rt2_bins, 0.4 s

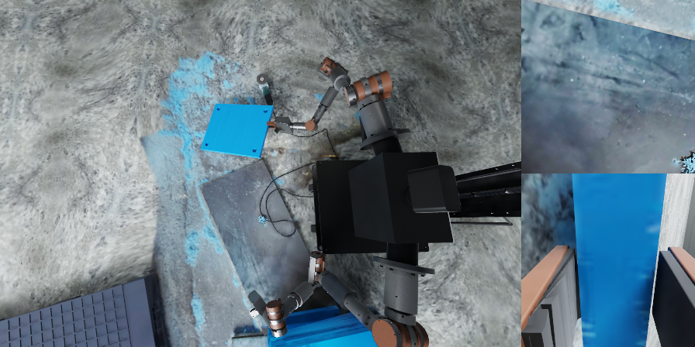R 364 -540 179, 89 -25 -39, 37 -10 92, 26. L 467 440 360, 29 -1 -96, 58 -80 19, 72. Camera 444 62 1497, -1 -21 -98, -100 3 0

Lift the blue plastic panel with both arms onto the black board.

0 131 138 143 132 136 122 255 128 128 128 128 128 128 3
